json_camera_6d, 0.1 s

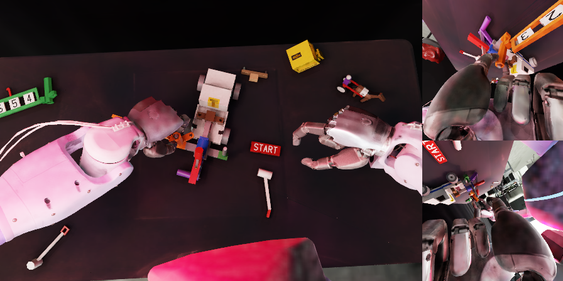R 186 22 749, -69 32 64, 40 92 -3, 30, tips -52 -69 199, -48 -107 199, -28 -75 101, -8 -76 93, 11 -84 84. L -78 -7 830, 16 23 96, 35 -92 16, 18, tips -46 82 193, -45 109 192, -28 79 97, -7 80 91, 12 87 82. Camera 946, 0 -20 -98
{"right": {"position": [0.186, 0.022, 0.749], "rotation": [0.600, -0.231, 0.766, 0.397, 0.917, -0.035], "gripper": 0.030, "thumb": [-0.052, -0.069, 0.199], "index": [-0.048, -0.107, 0.199], "middle": [-0.028, -0.075, 0.101], "ring": [-0.008, -0.076, 0.093], "little": [0.011, -0.084, 0.084]}, "left": {"position": [-0.078, -0.007, 0.830], "rotation": [-0.921, -0.313, 0.234, 0.354, -0.921, 0.163], "gripper": 0.018, "thumb": [-0.046, 0.082, 0.193], "index": [-0.045, 0.109, 0.192], "middle": [-0.028, 0.079, 0.097], "ring": [-0.007, 0.080, 0.091], "little": [0.012, 0.087, 0.082]}}

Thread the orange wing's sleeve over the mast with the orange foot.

{"right": {"position": [0.186, 0.022, 0.749], "rotation": [0.600, -0.230, 0.766, 0.397, 0.917, -0.035], "gripper": 0.032, "thumb": [-0.052, -0.070, 0.199], "index": [-0.048, -0.107, 0.199], "middle": [-0.028, -0.075, 0.101], "ring": [-0.008, -0.076, 0.093], "little": [0.011, -0.084, 0.084]}, "left": {"position": [-0.078, -0.007, 0.833], "rotation": [-0.921, -0.314, 0.232, 0.355, -0.920, 0.164], "gripper": 0.000, "thumb": [-0.046, 0.081, 0.193], "index": [-0.045, 0.109, 0.192], "middle": [-0.028, 0.079, 0.096], "ring": [-0.007, 0.080, 0.091], "little": [0.012, 0.087, 0.082]}}
